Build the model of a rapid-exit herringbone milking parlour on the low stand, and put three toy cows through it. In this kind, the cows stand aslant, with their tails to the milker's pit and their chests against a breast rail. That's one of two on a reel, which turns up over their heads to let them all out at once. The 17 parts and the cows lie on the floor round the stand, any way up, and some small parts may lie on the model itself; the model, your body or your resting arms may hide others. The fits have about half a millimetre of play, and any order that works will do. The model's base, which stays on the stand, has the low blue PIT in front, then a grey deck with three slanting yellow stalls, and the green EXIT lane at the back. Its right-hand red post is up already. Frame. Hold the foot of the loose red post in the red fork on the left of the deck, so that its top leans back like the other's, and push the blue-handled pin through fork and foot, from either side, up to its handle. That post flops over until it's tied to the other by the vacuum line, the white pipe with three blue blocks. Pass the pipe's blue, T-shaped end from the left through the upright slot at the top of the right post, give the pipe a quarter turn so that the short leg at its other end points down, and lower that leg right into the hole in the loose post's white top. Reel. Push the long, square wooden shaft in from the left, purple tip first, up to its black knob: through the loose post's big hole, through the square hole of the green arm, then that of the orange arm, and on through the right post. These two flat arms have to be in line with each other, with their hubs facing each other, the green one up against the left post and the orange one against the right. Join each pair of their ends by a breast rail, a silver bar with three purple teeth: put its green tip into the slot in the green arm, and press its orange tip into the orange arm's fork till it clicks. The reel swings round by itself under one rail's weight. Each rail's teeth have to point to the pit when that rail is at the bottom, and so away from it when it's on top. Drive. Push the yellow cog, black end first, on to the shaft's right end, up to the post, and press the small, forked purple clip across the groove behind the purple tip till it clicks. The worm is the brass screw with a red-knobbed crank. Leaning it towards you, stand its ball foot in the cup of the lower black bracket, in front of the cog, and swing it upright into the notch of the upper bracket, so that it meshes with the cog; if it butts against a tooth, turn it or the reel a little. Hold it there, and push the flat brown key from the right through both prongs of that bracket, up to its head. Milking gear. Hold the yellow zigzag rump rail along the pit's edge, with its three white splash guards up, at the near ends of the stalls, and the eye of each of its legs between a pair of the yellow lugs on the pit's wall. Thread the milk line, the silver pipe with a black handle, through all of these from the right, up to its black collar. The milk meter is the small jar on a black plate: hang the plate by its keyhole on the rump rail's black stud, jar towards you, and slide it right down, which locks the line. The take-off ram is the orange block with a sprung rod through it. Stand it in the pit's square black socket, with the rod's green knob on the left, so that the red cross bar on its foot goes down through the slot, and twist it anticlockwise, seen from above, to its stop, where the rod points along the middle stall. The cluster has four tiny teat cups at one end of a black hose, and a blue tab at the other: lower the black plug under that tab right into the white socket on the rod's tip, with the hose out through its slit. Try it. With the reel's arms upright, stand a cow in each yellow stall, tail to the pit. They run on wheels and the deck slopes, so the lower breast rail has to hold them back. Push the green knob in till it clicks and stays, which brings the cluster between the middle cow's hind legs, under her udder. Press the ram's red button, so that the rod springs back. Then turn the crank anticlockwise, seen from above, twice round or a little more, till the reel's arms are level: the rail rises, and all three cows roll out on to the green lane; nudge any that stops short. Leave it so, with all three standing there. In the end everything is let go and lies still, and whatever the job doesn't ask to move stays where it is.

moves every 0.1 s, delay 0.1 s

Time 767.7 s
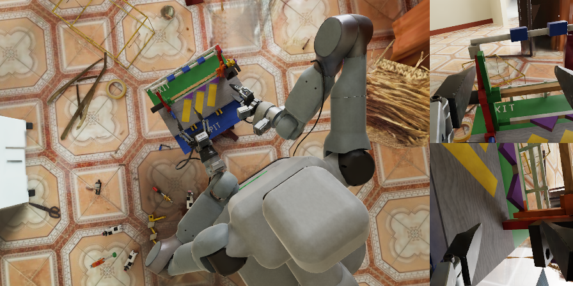C587 R515785322435551557484418555055e585675331 L468754295452505587587512547070e452760156

R535503509493506503500
R535504509493506503500e547494494
R536505510493507502500e549496492
R535505510493508503500
